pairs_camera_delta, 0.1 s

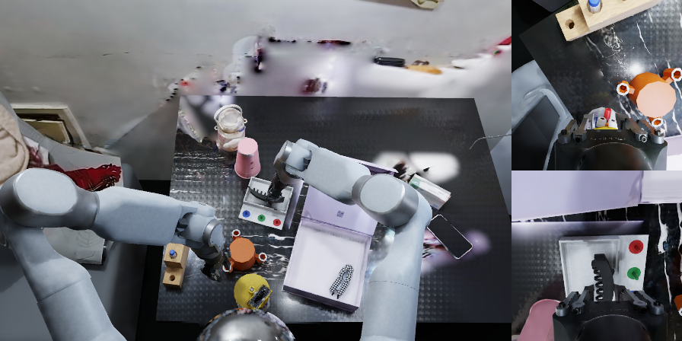R 40 83 1436, -29 41 87, -29 82 -48, 30. L -89 288 1235, 15 56 81, 48 -76 44, 35. Camera 1344, 1 -49 -87

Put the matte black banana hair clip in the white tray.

R: position x=+0 y=+1 z=+5 rotation rx=+0.2 ry=-0.1 rz=+0.1 grip=-30 | L: position x=+0 y=+0 z=+0 grip=+1
